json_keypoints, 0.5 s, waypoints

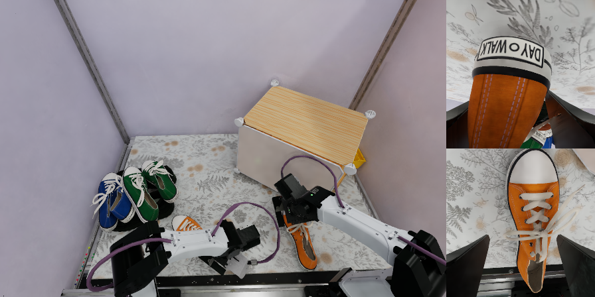R 235 -198 104, 40 -10 -91, 10 -98 16, 82. L 166 112 59, 25 18 -95, -82 56 -11, 66. Camera -110 64 894, 66 -1 -75, -2 -100 0
{"right": {"points": [186.5, -185.1, 212.9, 229.6, -147.3, 95.8, 240.2, -247.7, 111.9]}, "left": {"points": [135.6, 90.6, 172.8, 130.5, 136.7, 54.0, 201.3, 88.0, 63.5]}}

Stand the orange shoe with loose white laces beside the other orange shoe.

{"right": {"points": [204.1, -89.0, 301.2, 220.0, -30.3, 185.6, 234.4, -132.4, 181.8]}, "left": {"points": [121.9, -3.1, 210.7, 155.8, 17.0, 95.1, 170.1, -26.1, 100.8]}}
